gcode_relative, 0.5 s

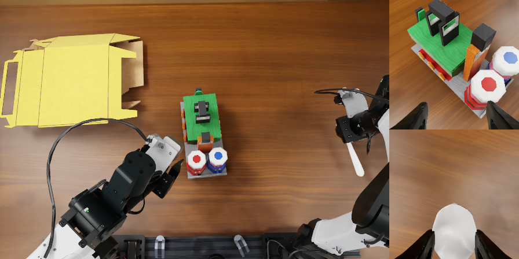R 299 -389 63, 17 0 -99, 25 -97 4, 34. L 205 76 177, 60 -48 -64, -63 -78 -2, 51. Camera 28 21 917, 31 0 -95, -1 -100 0

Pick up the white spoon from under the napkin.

T1 G91 G1 X-27.0 Y64.8 Z2.6 A-0.7 B1.5 C34.2 S32.0
T2 G91 G1 X0.0 Y0.0 Z0.0 A0.0 B0.0 C0.0 S50.6
